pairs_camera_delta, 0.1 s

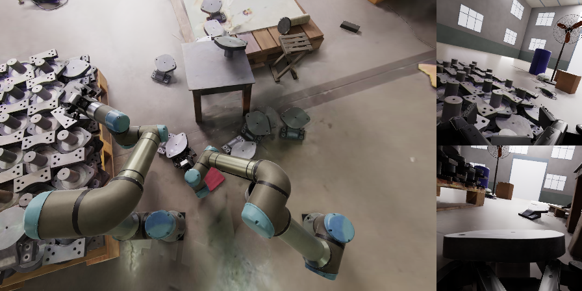R -230 19 1150, -48 -73 49, 84 -54 4, 66. L -635 -206 829, -86 -40 32, 46 -87 16, 88. Camera 1107, -2 -41 -91

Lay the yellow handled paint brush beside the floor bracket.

R: position x=+10 y=+16 z=-4 rotation rx=-0.5 ry=+0.1 rz=+0.1 grip=+11 | L: position x=+0 y=+0 z=+0 rotation rx=+0.0 ry=+0.0 rz=-0.1
